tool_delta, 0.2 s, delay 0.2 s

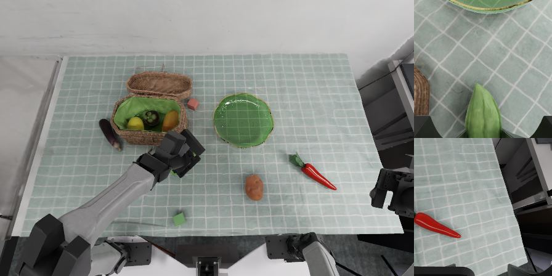R 495 547 17, 33 82 46, 94 -25 -23, 74. L -91 730 150, 39 86 32, 63 0 -77, 41. Camera 755, 0 94 33, 100 0 0

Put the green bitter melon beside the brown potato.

R500500500 L533513449500499500459
